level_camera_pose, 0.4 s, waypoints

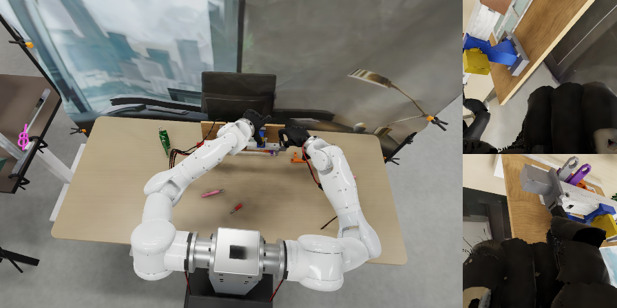R 232 1004 654, -67 74 3, -4 0 -100, 0, tips -7 -150 193, -9 -148 187, -21 -125 110, -6 -125 109, 8 -117 98. L 119 950 677, 19 97 12, 32 -18 93, 93, tips -70 79 201, -52 215 201, -19 123 108, -9 124 93, 8 116 92. Camera 1262, 2 86 50, 100 -2 0
R558751414433574503496500400000t500500500i500500500m500500500r500500500l500500500 L530738419519597512532482593093t500500500i500500500m500500500r500500500l500500500

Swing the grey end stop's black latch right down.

R555751413433574503496501400000 L530738419519597512532482593094t501501501i501499501
